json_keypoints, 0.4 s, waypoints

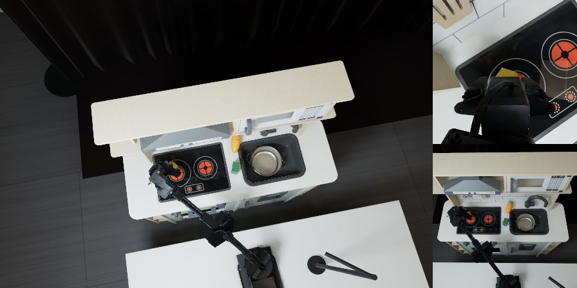R 408 230 108, 32 -25 -92, -59 -80 1, 52. Camera 109 130 1308, 28 -7 -96, -25 -97 0
{"arm": {"points": [369.4, 259.6, 217.9, 429.0, 259.2, 107.7, 386.0, 200.9, 108.4]}}

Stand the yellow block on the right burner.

{"arm": {"points": [376.0, 252.9, 202.1, 428.1, 242.6, 92.0, 400.4, 205.8, 92.1]}}
